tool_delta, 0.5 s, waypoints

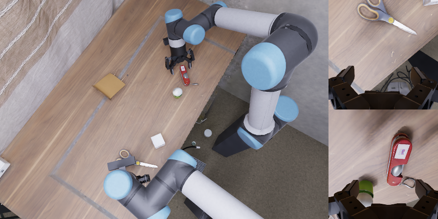R 85 1053 541, 17 89 -42, 93 0 37, 85. L -126 929 -5, 0 100 0, 97 0 26, 85. Camera 1132, 0 95 30, 100 0 0

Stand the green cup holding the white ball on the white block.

R400442512491553465500
